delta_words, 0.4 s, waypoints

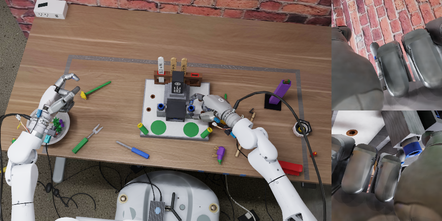R 102 1255 529, -71 70 5, -8 -2 -100, 34, tips -26 -142 240, -22 -182 240, -2 -142 143, 18 -144 136, 36 -150 126. L -293 1031 522, 95 -17 28, -20 35 92, 34, tips -48 141 232, -46 183 232, -14 143 136, 7 145 130, 26 151 122. Camera 1352, 0 92 38, 100 0 0

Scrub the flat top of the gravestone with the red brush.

R right 6 up 10 tipaway 1 open 3t500499500i500501500m500500500r500500500 L right 0 tipaway 0 open 2t500501500i500499500m500500500l500500500
